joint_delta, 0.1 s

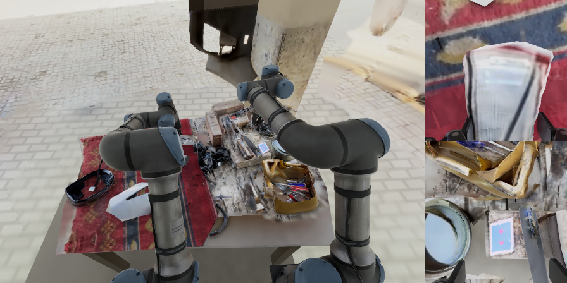R joints -79 -127 -65 -93 89 -183, 680 -284 198, -26 -6 -96, -23 97 0, 88. L joints -84 -136 -74 -61 82 -83, 754 185 58, 0 -14 -99, 100 -2 0, 70. Camera -73 33 1000, 65 -3 -76, -5 -100 0

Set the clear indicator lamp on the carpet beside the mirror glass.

L550492545459501530460
